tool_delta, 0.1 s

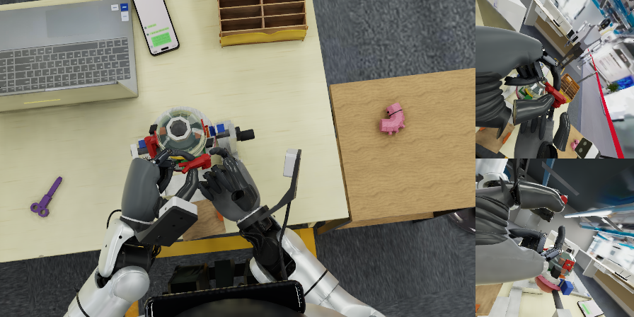R -30 931 193, -53 -76 38, -48 64 60, 30, tips 68 92 119, 66 122 143, 46 91 76, 21 106 83, 1 113 79. L -71 886 168, 83 33 45, 38 26 -89, 8, tips 58 -116 84, 56 -133 123, 32 -104 59, 13 -114 66, -8 -116 61. Camera 1233, 0 98 20, 100 0 0

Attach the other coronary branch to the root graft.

R505490511504487491503t500500500i500500500m500500500 L500500500500500500492t500500500i500500500
